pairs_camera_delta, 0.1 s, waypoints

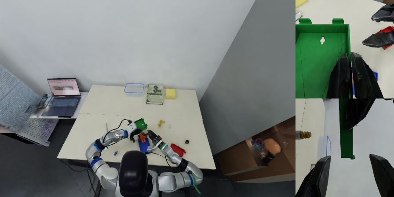R 8 234 842, -68 -57 46, 0 -63 -77, 47. L -52 225 848, 77 -1 64, 47 69 -55, 2. Camera 1021, -2 -62 -79

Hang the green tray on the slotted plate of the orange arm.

R: position x=+0 y=+0 z=+0 rotation rx=+1.3 ry=+0.7 rz=-0.5 grip=-1 | L: position x=+5 y=-3 z=-3 rotation rx=+0.2 ry=+0.4 rz=-0.4 grip=-2
